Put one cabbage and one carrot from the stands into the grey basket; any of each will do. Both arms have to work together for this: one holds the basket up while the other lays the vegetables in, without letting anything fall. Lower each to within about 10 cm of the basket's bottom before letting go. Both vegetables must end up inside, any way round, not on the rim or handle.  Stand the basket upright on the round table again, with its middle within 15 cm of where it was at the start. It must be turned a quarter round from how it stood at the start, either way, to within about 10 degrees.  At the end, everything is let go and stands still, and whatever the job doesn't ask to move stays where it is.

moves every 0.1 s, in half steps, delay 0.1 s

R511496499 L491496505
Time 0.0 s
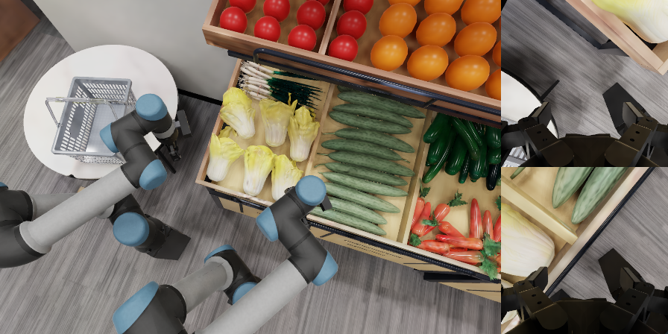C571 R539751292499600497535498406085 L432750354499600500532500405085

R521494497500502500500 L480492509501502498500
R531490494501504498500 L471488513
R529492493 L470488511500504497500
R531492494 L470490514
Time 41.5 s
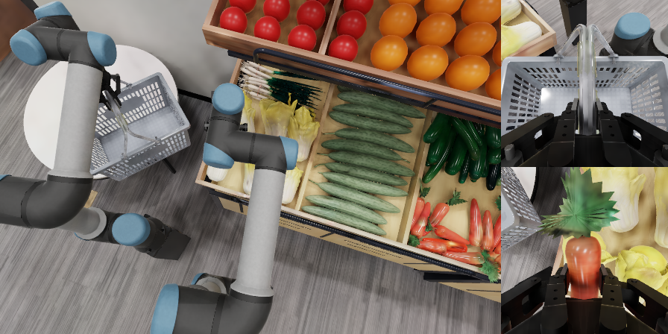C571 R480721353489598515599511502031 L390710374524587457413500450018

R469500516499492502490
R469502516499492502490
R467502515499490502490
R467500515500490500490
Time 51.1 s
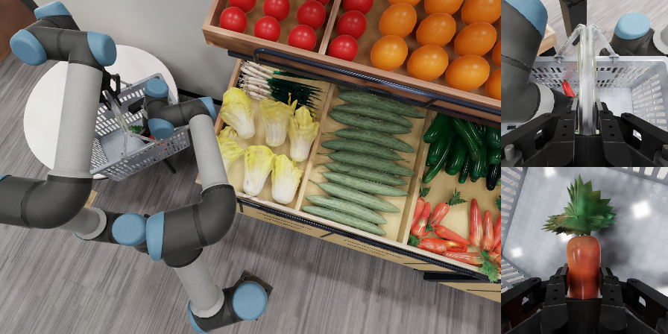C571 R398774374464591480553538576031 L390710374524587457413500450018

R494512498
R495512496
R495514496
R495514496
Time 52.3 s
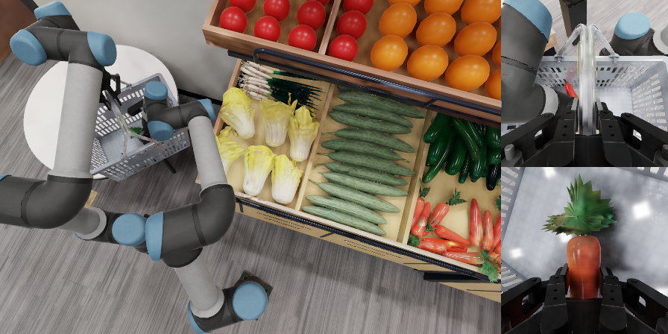C571 R397777373464591479553538576031 L390710374524587457413500450018

R498506499
R498504499
hold
hold
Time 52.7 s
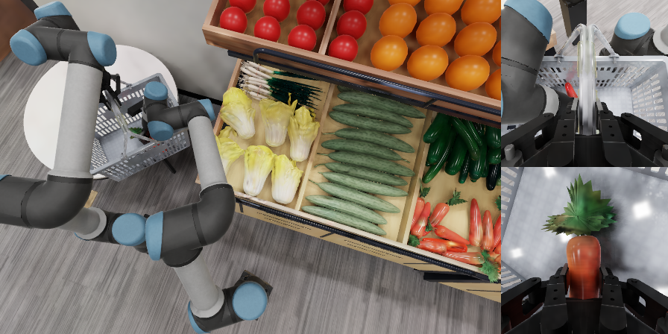C571 R396777373464591479553538576031 L390710374524587457413500450018

hold
hold
R500500500500498500520
R500500500500498500520
R500500500500498500520
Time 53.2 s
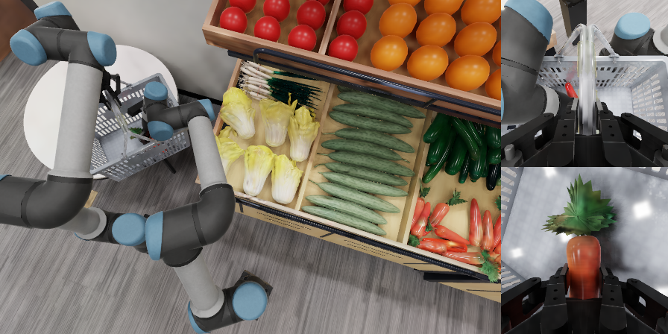C571 R396778373465591479552538576037 L390710374524587457413500450018

R500500500500500500514
hold
hold
hold
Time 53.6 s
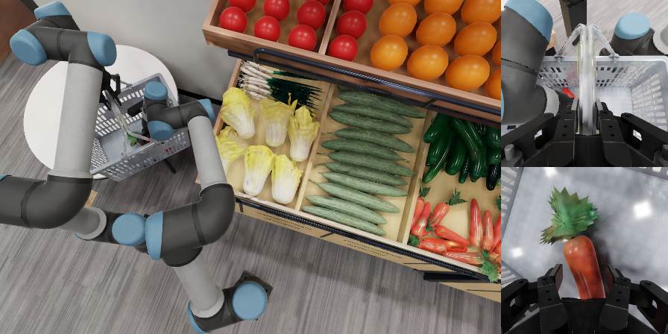C571 R396778373465591479552538576051 L390710374524587457413500450018

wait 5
R518460512501506498500
R536420522504512498500
R551388529507518495500
R551386529508518496500
R550382528509520495500
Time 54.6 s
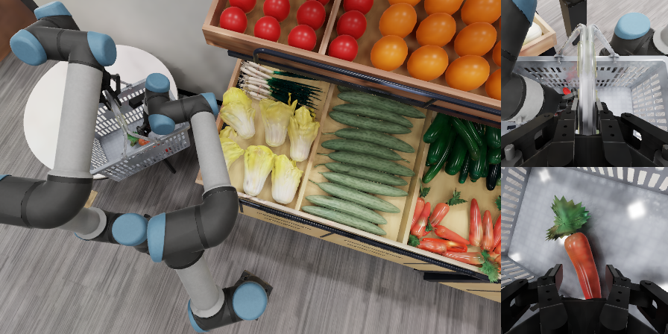C571 R403762377465592484560535572051 L390710374524587457413500450018

R549378525509522495500
R547372518509526492500
R545370514509526492500
R553378502508530491500
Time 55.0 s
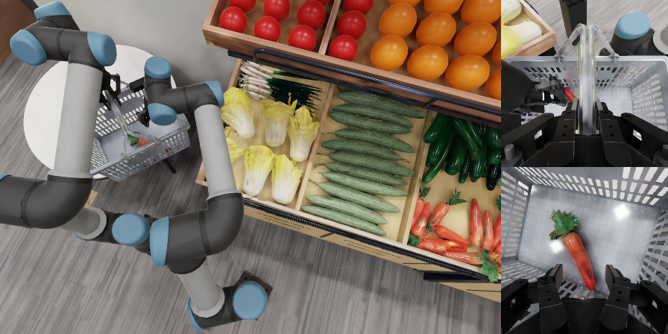C571 R411741381468594494571529564051 L390710374524587457413500450018

R562390491508530491500
R555428483506524492513
R541456485505516494513
R531478487503512497512
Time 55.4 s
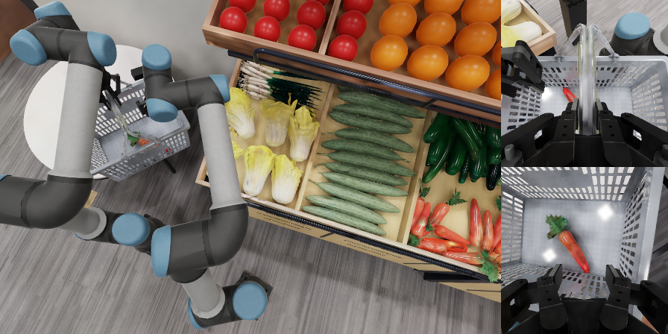C571 R420728379472596501581523554063 L390710374524587457413500450018

R531478487503512497500
R531480487503512497500
R530482486503510497500
R530482486503510497500
